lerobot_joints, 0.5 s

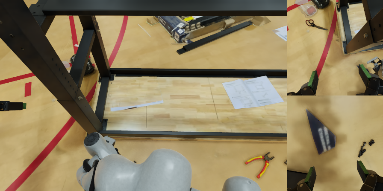R joints 82 42 -16 -116 33 144 16, 209 197 118, -17 -8 -98, 44 -90 0, 88. L joints 10 -52 24 -152 5 128 29, 351 500 588, 48 -2 -88, -2 -100 1, 88. Camera 76 -5 1118, 53 2 -85, 2 -100 -1
{"right_j1.pos": 82.4, "right_j2.pos": 42.1, "right_j3.pos": -16.2, "right_j4.pos": -115.6, "right_j5.pos": 32.7, "right_j6.pos": 144.4, "right_j7.pos": 16.3, "right_grip.pos": 100, "left_j1.pos": 10.0, "left_j2.pos": -51.9, "left_j3.pos": 23.7, "left_j4.pos": -151.7, "left_j5.pos": 4.9, "left_j6.pos": 128.1, "left_j7.pos": 29.2, "left_grip.pos": 100}

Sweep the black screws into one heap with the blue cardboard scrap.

{"right_j1.pos": 83.1, "right_j2.pos": 40.5, "right_j3.pos": -17.0, "right_j4.pos": -117.3, "right_j5.pos": 32.0, "right_j6.pos": 145.3, "right_j7.pos": 16.4, "right_grip.pos": 100, "left_j1.pos": 10.0, "left_j2.pos": -51.9, "left_j3.pos": 23.7, "left_j4.pos": -151.7, "left_j5.pos": 4.9, "left_j6.pos": 128.1, "left_j7.pos": 29.2, "left_grip.pos": 100}
